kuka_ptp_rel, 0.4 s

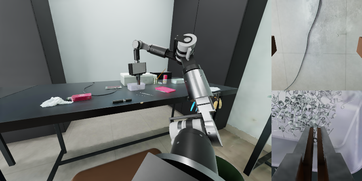R joints 62 61 -65 -50 139 112 15, 486 -658 44, -6 -4 -100, -30 -95 6, 3. L joints -44 39 4 -116 -113 100 -24, 492 470 -85, 28 4 -96, -64 -74 -21, 74. Torso joints 135. Base. Head -56 17. Camera 96 -35 208, 53 -79 -29, -83 -56 0

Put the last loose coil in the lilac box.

R: PTP_REL {A1 0.14, A2 -0.27, A3 -0.02, A4 -0.63, A5 -0.09, A6 -0.35, A7 0.22}
R: GRIP(18.1)
